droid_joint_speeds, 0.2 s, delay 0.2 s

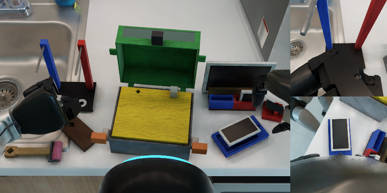R joints -33 -50 9 14 -28 0 43, 351 -215 67, -19 41 -89, 90 44 1, 58, tips -44 47 122, -43 113 117, -61 44 48. L joints -33 59 -36 30 95 -14 67, 384 211 63, 74 -3 -67, -3 -100 2, 14, tips 37 78 120, 38 97 115, 60 45 48. Camera -114 -2 757, 59 3 -81, 4 -100 -2

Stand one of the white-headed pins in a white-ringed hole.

[-0.01, 0.04, 0.01, -0.02, 0.04, -0.04, 0.00, 0.33, 0.000, 0.000, 0.000, 0.000, 0.000, 0.000, 0.000, 0.000, 0.000, -0.22, -0.13, -0.23, 0.36, -0.02, 0.08, 0.15, 1.00, 0.000, 0.000, 0.000, 0.000, 0.000, 0.000, 0.000, 0.000, 0.000]
